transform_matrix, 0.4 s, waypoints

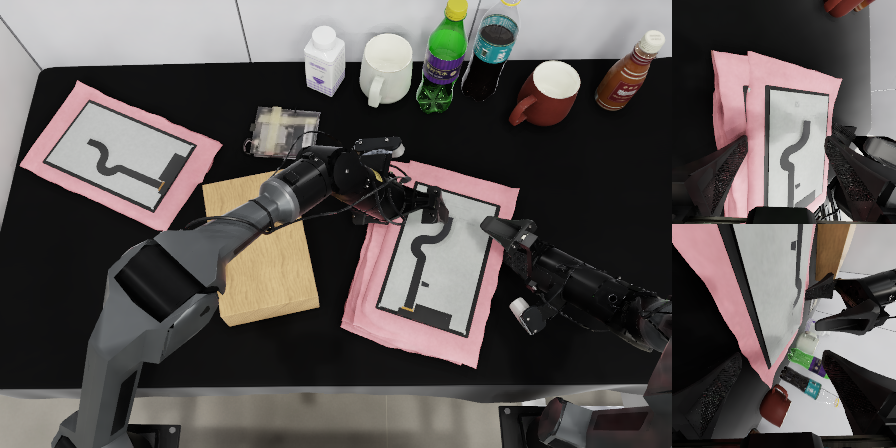R 278 -255 70, 67 57 -48, 19 48 85, 100. L 333 -128 62, 4 -60 -80, -27 -78 57, 98. Camera -11 -3 857, 39 0 -92, -4 -100 -1
right matrix: -0.720 0.195 0.666 0.278 0.661 0.484 0.574 -0.255 -0.210 0.853 -0.477 0.070; gripper: 0.100
left matrix: 0.963 -0.268 0.039 0.333 -0.192 -0.778 -0.598 -0.128 0.190 0.568 -0.801 0.062; gripper: 0.098

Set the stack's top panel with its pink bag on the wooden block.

right matrix: -0.712 0.191 0.675 0.281 0.667 0.483 0.567 -0.251 -0.218 0.854 -0.472 0.083; gripper: 0.084
left matrix: 0.965 -0.261 0.028 0.331 -0.193 -0.779 -0.596 -0.128 0.177 0.570 -0.802 0.060
